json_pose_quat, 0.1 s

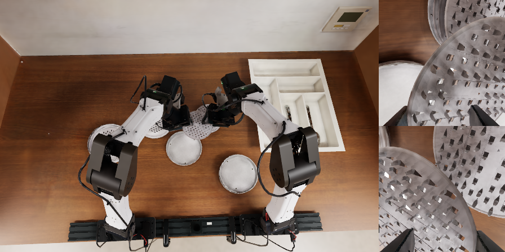R 366 -55 97, -3 50 -87, 0 -87 -50, 42. L 359 30 98, -2 -48 -88, 7 -88 48, 41. Camera 35 45 931, 36 -3 -93, -3 -100 2
{"right": {"position": [0.366, -0.055, 0.097], "rotation": [0.259, -0.966, -0.005, 0.015], "gripper": 0.042}, "left": {"position": [0.359, 0.030, 0.098], "rotation": [0.248, 0.968, 0.033, -0.017], "gripper": 0.041}}

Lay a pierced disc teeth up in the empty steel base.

{"right": {"position": [0.336, -0.029, 0.097], "rotation": [0.266, -0.964, 0.002, 0.015], "gripper": 0.041}, "left": {"position": [0.332, 0.052, 0.099], "rotation": [0.264, 0.964, 0.016, -0.008]}}
